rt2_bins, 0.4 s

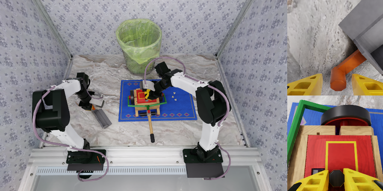R 330 -18 95, -4 65 -76, 100 9 2, 17. L 299 328 28, 1 -1 -100, -99 14 -1, 33. Camera -112 -2 853, 50 0 -87, 0 -100 -1

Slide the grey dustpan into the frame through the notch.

0 128 128 128 128 128 128 255 128 128 128 128 127 127 185
